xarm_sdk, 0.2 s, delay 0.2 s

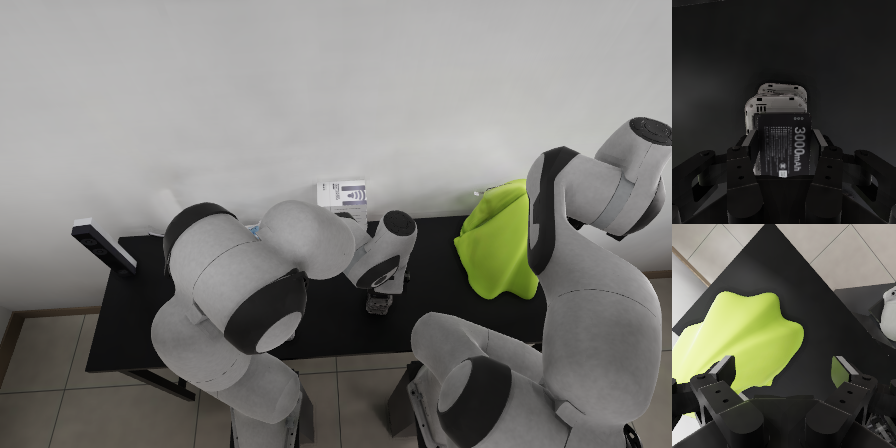R 241 -461 351, 2 -2 -100, -72 70 -3, 85. L 252 -88 92, -2 6 -100, 13 99 6, 46. Camera -169 33 1129, 52 -1 -85, -6 -100 -2
right.set_servo_cartesian([241.1, -461.1, 350.8, -178.4, 0.0, -134.1])
right.set_gripper_position(850)
left.set_servo_cartesian([251.9, -88.2, 91.8, 176.8, -1.3, 172.5])
left.set_gripper_position(457)

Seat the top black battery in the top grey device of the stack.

right.set_servo_cartesian([240.8, -461.3, 351.0, -178.4, 0.0, -134.2])
left.set_servo_cartesian([252.3, -91.6, 91.8, 176.8, -1.3, 172.5])
left.set_gripper_position(57)
